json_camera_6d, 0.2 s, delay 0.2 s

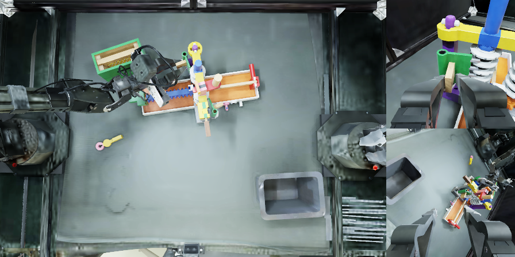R 289 33 378, -68 5 73, -60 -61 -51, 40. L -35 -171 635, 83 -47 31, 51 86 -7, 12. Camera 717, 0 -7 -100
{"right": {"position": [0.289, 0.033, 0.378], "rotation": [-0.423, 0.788, -0.448, -0.601, -0.614, -0.512], "gripper": 0.040}, "left": {"position": [-0.035, -0.171, 0.635], "rotation": [0.231, -0.212, -0.949, 0.513, 0.856, -0.067], "gripper": 0.012}}

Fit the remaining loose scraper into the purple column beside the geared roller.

{"right": {"position": [0.289, 0.033, 0.378], "rotation": [-0.423, 0.788, -0.448, -0.601, -0.614, -0.512], "gripper": 0.041}, "left": {"position": [-0.033, -0.170, 0.631], "rotation": [0.220, -0.210, -0.953, 0.516, 0.854, -0.068], "gripper": 0.011}}
